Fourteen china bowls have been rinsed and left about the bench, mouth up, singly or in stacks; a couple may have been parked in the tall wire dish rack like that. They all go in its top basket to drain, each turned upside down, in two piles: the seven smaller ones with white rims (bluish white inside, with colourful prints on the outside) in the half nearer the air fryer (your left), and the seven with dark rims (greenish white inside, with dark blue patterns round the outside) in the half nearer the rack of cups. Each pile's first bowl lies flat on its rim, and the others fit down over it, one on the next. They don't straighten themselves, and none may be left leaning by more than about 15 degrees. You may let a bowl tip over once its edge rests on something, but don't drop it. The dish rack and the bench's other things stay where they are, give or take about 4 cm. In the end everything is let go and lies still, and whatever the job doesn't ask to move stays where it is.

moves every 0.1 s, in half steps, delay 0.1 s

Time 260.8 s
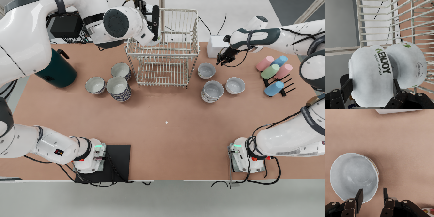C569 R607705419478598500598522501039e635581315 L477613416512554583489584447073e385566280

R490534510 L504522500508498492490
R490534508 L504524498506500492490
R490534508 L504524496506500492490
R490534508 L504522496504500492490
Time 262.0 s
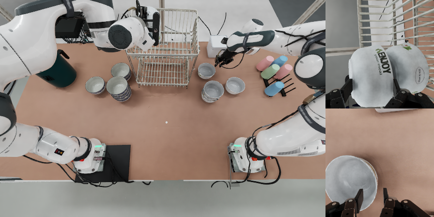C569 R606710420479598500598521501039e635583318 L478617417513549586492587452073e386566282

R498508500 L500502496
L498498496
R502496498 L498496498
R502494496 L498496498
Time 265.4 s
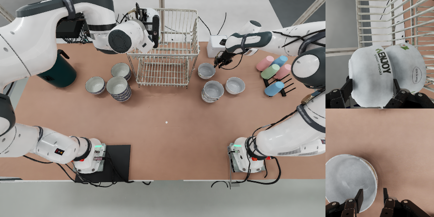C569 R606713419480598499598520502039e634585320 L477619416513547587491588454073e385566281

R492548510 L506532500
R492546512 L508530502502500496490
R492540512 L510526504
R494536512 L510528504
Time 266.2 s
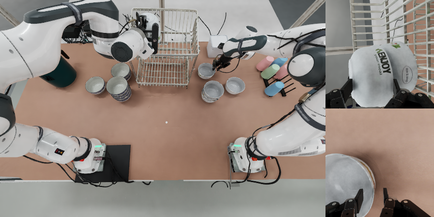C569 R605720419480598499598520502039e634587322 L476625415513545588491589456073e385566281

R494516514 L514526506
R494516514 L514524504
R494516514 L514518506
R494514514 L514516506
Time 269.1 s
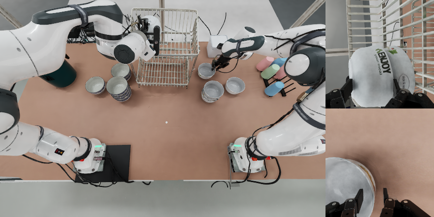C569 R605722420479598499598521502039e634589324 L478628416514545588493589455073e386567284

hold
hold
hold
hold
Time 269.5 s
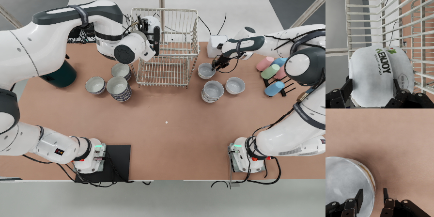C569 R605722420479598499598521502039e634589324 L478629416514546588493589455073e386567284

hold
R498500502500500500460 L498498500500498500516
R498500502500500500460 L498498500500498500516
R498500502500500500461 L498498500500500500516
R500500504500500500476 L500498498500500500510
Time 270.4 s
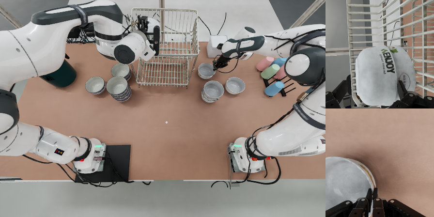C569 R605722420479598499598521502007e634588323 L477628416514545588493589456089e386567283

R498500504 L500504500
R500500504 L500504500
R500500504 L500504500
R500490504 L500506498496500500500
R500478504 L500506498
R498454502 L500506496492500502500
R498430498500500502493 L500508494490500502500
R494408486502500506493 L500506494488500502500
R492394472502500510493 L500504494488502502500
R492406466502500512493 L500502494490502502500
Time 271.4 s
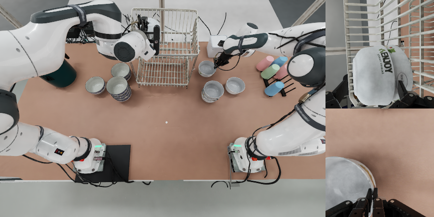C569 R604714421479598500598521502007e634586321 L477629415513549586493587452089e386567283

R490412448504498516493 L500498494492502502500
R486420434504496522493 L500496494492502502500
R484420424506494524493 L500496494492502502500
R492442438504494518493 L500494496494502502500
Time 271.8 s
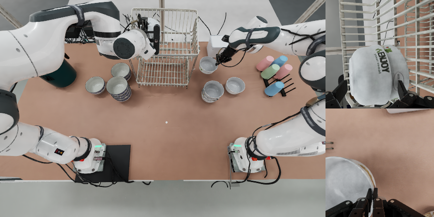C569 R601700416469595502595531502007e635578312 L477630415512553584492585447089e386566283

R492440434506494518493 L500492496494502502500
R486436432506494520493 L500492494494502502500
R482430424508494526493 L500490492492502502500
R488440434506494520493 L500490494494502502500
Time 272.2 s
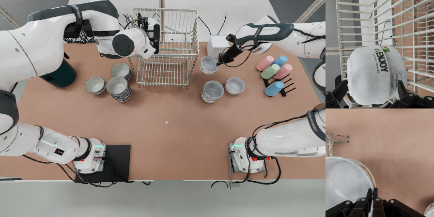C569 R598692409460591503591540504007e635573302 L477630414512556582492583445089e386566283

R490434432508494520493 L500484490
R488432430508496522493 L498480488496500502500
R482426426510496526492 L498474484494500502500
R490438436508496520493 L496478484
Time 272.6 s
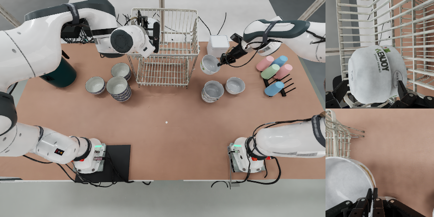C569 R596684402451587504587549507007e635569294 L477628413513558581491582443089e386566282

R486422422510494524493 L494458474
R480406408512494530493 L494440464496498500500
R474388394514494538492 L492422448494494494500
R476378384516496540493 L490410436494490490500
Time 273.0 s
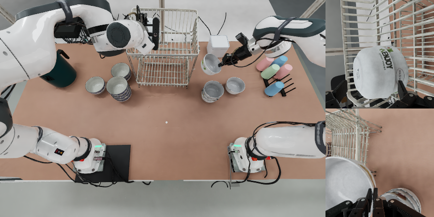C569 R591672390437577505577563511007e633565279 L477621409513560579493580440089e384565277

R482386392514496536493 L488420434492486486500
R484400402514498532492 L488438434488482484500
R484412414514498528493 L490456438486482484500
R490438438512500520493 L492476456488486488500
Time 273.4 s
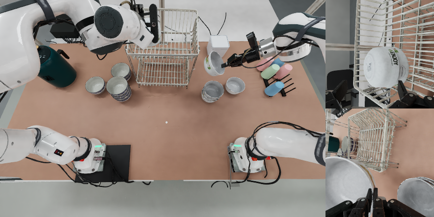C569 R587656376424565507565574516007e631564263 L476609400512562577505577437089e381564269

R482442444510500522492 L494478456486486486500
R472440448510500524492 L496476454484482480500
R462434446510498526492 L496470450482480478500
R448434450512498526492 L498460446482476476500
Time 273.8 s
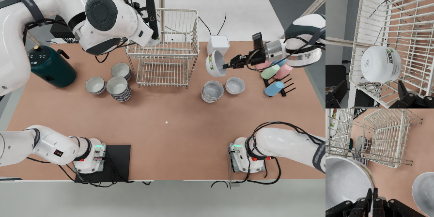C569 R584649369418557508558580518007e630565253 L476607395512566574513573433089e380563265

R436434456512498526492 L498454442482474474500
R430440460512500526492 L500454444482474472500
R424446468510500524492 L500456444482476472500
R420452474510500522492 L500460448482476474500
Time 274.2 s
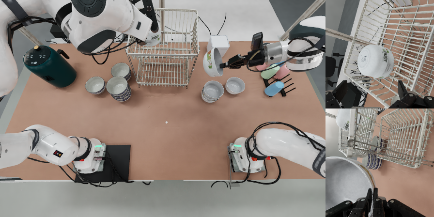C569 R574640364412546509547585522007e630566246 L475601387513571569529564429089e378563261

R416456482508500520492 L500460448482476474500
R436470488508500514492 L502470462486480480500
R436472494508502514492 L504470460486480480500
R432470496508502516492 L504470458484480478500
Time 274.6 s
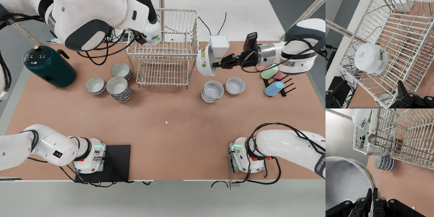C569 R560633360407536507537589525007e631567243 L475595379514575565544554428089e376563257

R422466496508502518492 L504466452482478476500
R438474498508502514492 L502468462486482480500
R436474498508502514492 L502466460486482480500
R432472502508504514492 L502466456484480478500
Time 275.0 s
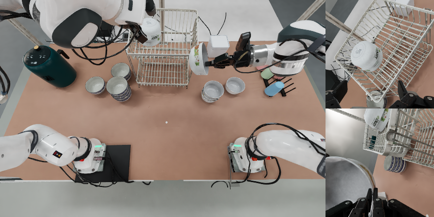C569 R549628358404528507529592528007e631567243 L475591373517578560554544428089e375564255

R422466502508504518492 L502464452482478476500
R436476504506502514492 L502468460486480480500
R432474504506502514492 L502466460486480480500
R428472510506502514492 L502466456484480478500
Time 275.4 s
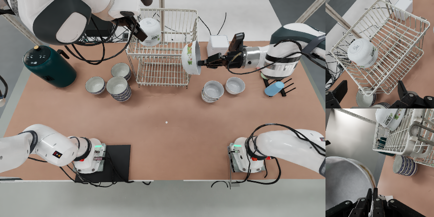C569 R540624356403521507522593530007e632567243 L475586368519580557563534430089e374564253

R416466514506502518492 L504464452482478476500
R428474516506502514492 L502470462486482480500
R424476518506500514492 L502468460486480480500
R420474520506500516492 L502468458484480478500
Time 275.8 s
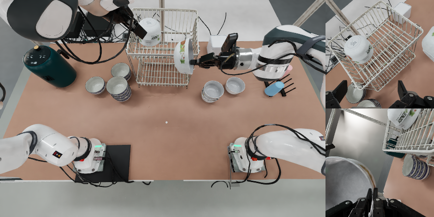C569 R530619354401514507515594532007e631567243 L475582362523582553572523434089e373564251

R410468520506500518492 L502464452482478476500
R424476520504502514492 L502468460484482482500
R420476520504502514492 L500466460484480480500
R416472520504502516492 L502466458484480478500
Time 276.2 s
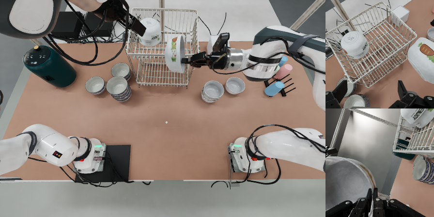C569 R519615353400506506507594534007e631566248 L475578356526583549578511439089e372565248

R408468518506502518492 L502462454482478476500
R424476520504502514492 L500470464486482480500
R420476520504502514492 L498468462484480480500
R416474520504502516492 L498466460484478478500
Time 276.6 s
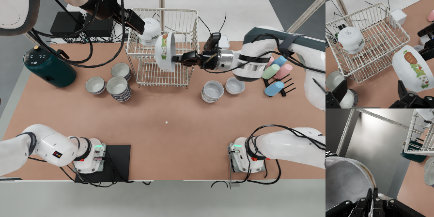C569 R508610351400498505500593536007e629565253 L475573349531583546584499445089e370565246

R406468518506502518492 L498462456480476476500
R420476518504502514492 L498468466484482482500
R416476520504502516492 L496468466484480480500
R418476522504502516492 L496470466484480480500
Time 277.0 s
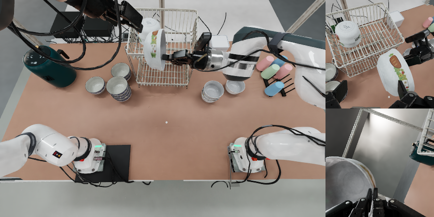C569 R496605350401489504491592538007e627565260 L475568342535584542588486454089e369566244

R420476522504502516492 L498472466484480480500
R430482522502502512492 L496474472486482482500
R438484522502504510492 L496482480488484484500
R446486524500504510492 L496490486488486486500
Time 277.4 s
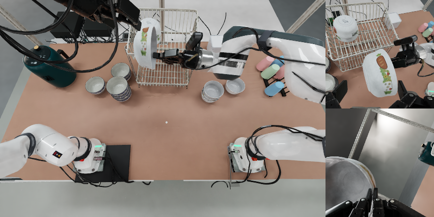C569 R488602349402483502485591540007e625565265 L475565338539583540589477460089e368566242

R452486522502504508492 L496496492490488488500
R458490520500504506492 L496500494490488490500
R464492520500504506492 L496502496492488492500
R470494520500504504492 L494504496494490494500
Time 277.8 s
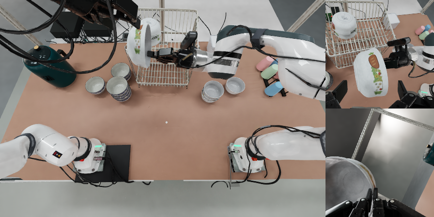C569 R482600349402479502482590540007e623565270 L475563336542582539589471465089e368566242

R476498520500504504492 L494510500494492494500
R480500520 L494516504494492494500
R484500520500506502492 L494522506494492494500
R486500520 L494518508496492494500
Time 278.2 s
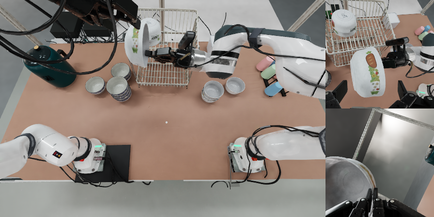C569 R481599349402478501480590540007e623565272 L475564336542583538589470467089e367567241

R486500518 L496512508498492494500
R488502516 L498504506500494494500
R490502512 L498502506500494494500
R494502508 L498500506500494494500
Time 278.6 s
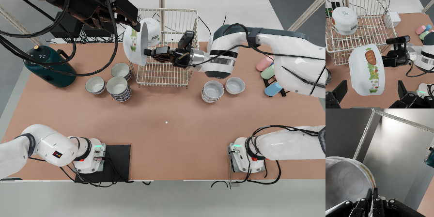C569 R479599351403478503481589540007e622565273 L475566336542583537589469468089e367567241

R498500504 L498502506500494494500
L498502506500494496500
R502498496 L496502504
R504498496 L498500504
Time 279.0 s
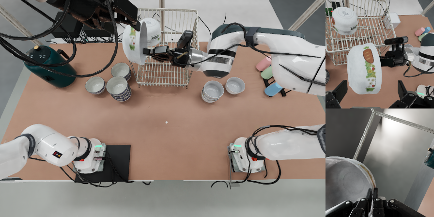C569 R479600352403477504481589540007e622566275 L475566336543582538589467470089e367567240

R504498496
R504498496
R504498496
R504498496
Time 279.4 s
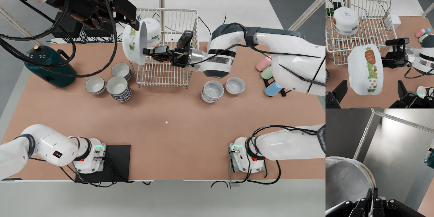C569 R479600352403477504481589540007e622566275 L474566337543582538590467470089e367567240

R504498496
R504498496
R504498496
R504498496
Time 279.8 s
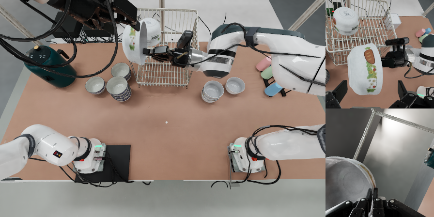C569 R479599352403477504481589540007e622566274 L475566337543582538590467470089e367567239

R504500496
R504500498
R504502498
R504504498
R504504498
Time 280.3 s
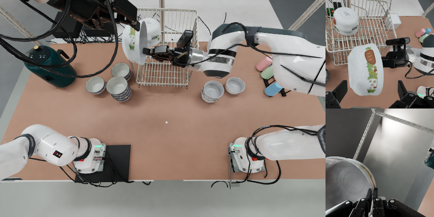C569 R479599352403477504481589541007e622566274 L475566337543582538590467470089e367567239

R502504498
hold
hold
hold
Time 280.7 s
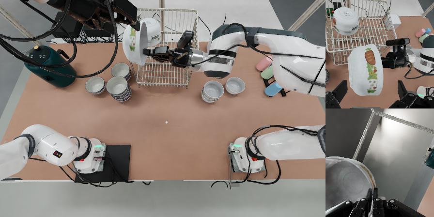C569 R479600352403478504481589541007e622566274 L475566337543582538590467470089e367567239

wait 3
L500506504
L498512506
L498520510498502498500
L498528514
L498536518
L498538518
L498530512
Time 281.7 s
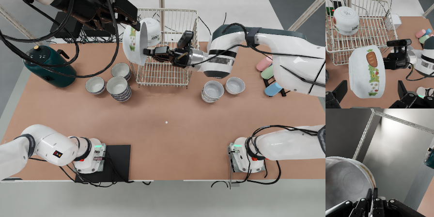C569 R479600352403478504481589541007e622565274 L475568338543582538590466472089e367567239

L500526508
L500524506
L500522506502506500500
L500524506502506500500
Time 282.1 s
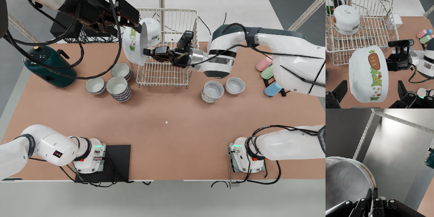C569 R479600352403478504481589541007e622565274 L475571340543582538590466472089e367567240

L500526506502506500500
L500524506502506500500
L500522504502506500500
L498518502502506500500
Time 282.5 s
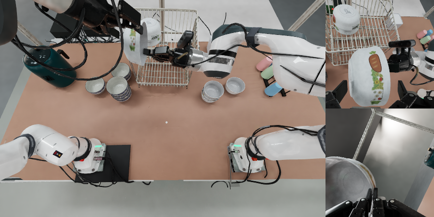C569 R479600352403477504481589541007e622565274 L476573341543582538590465473089e367567240

L498514500502508500500
L496510498502508502500
L496510498502508502500
L496508498502506502500
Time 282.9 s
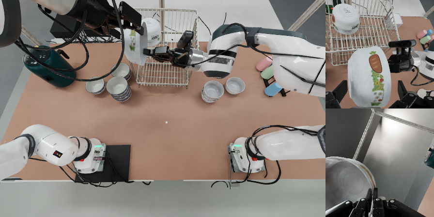C569 R479600352403477504481589540007e622565274 L476574341544582538590465473089e367567240

L496508498502506502500
L496508498502506500500
L496506498
L498504496
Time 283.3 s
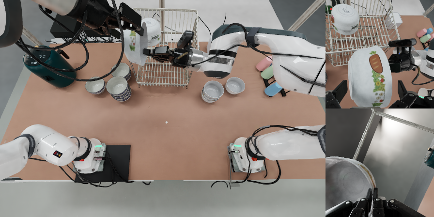C569 R479600352403477504481589540007e622565274 L476575342544582537589466471089e367567240

L498502492
L498500490
L498498492
L498498496
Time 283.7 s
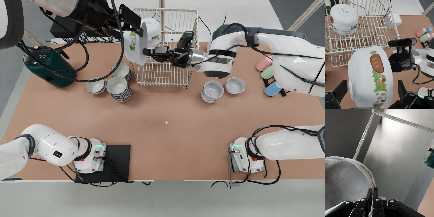C569 R479600352403477504481589540007e622565274 L475575342544582537589466469089e366567239

hold
hold
hold
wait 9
L504500502500500500460
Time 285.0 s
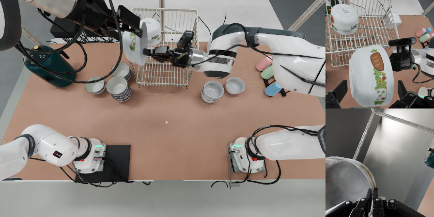C569 R479600352403477504481589540007e622565274 L475575341544581537589466469089e365568238

L504500502500500500460
L504500502500500500460
L502500502500500500460
L502500502500500500460
